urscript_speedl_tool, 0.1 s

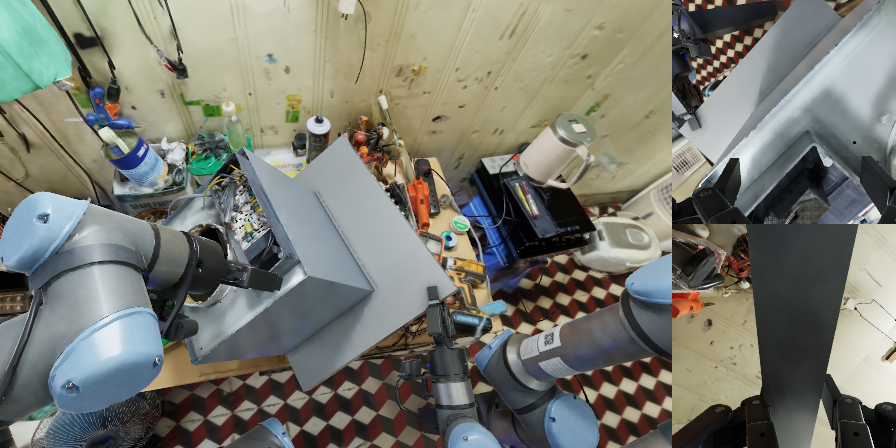R 280 696 225, -10 -15 98, -57 -80 -18, 38. L -77 551 192, 53 83 16, -82 46 32, 87. Camera 979, 8 87 48, 100 -9 0

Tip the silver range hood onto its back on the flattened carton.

speedl(in_tool([-0.006, -0.002, 0.011, 0.00, 0.00, 0.00]), a=5) # right
rq_move(254) # right
speedl(in_tool([0.000, -0.004, 0.004, 0.01, -0.04, -0.03]), a=5) # left
rq_move(1) # left
